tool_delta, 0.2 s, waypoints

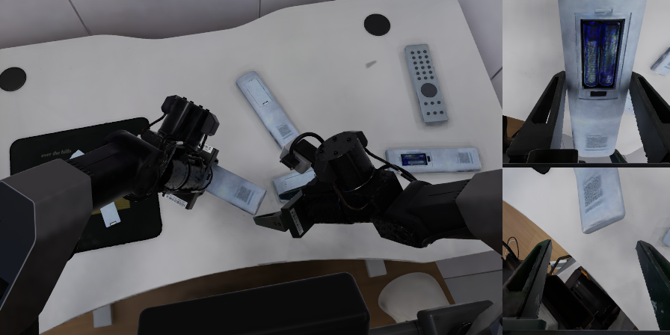R 37 661 156, -70 70 12, 60 49 63, 69. L -78 694 220, 24 94 24, 43 -32 85, 49. Camera 778, 0 95 32, 100 0 0

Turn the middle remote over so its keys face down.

R482503508492499483501 L495486514518509503486
